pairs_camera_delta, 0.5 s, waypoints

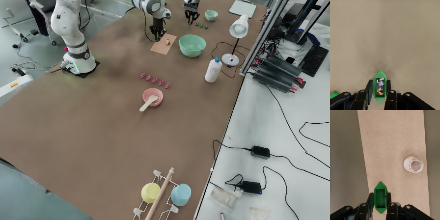R -56 -555 1381, -5 57 82, 90 38 -21, 25. L 228 -787 1591, -8 57 82, -90 -39 19, 25. Camera 883, 6 -57 -82

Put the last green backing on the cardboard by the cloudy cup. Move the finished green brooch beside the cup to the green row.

R: position x=+25 y=-19 z=+44 rotation rx=+0.3 ry=-0.7 rz=+0.6 grip=-25 | L: position x=+23 y=-31 z=+27 rotation rx=+0.3 ry=+0.4 rz=-0.4 grip=-25
